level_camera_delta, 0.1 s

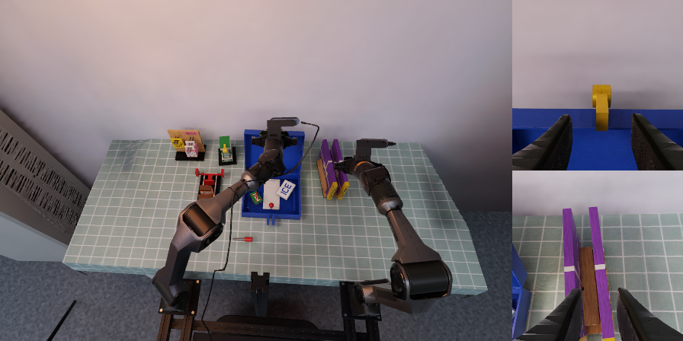R 296 819 510, 1 73 69, 100 1 -3, 23. L 45 793 614, 5 50 87, 100 -2 -5, 39. Camera 1053, -2 86 50, 100 2 0

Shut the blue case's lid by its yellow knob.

R500500500500500500499 L502512522500500500499
